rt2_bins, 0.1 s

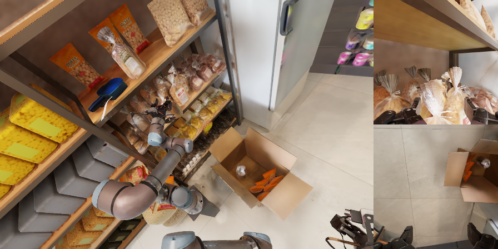R 369 -317 1105, 48 -1 -88, -1 100 -2, 88. L 356 679 1167, 73 68 0, 68 -73 0, 72. Camera 165 -101 1802, 18 60 -78, 67 -65 -35

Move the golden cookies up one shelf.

0 128 128 128 128 128 128 0 128 128 128 128 128 127 44
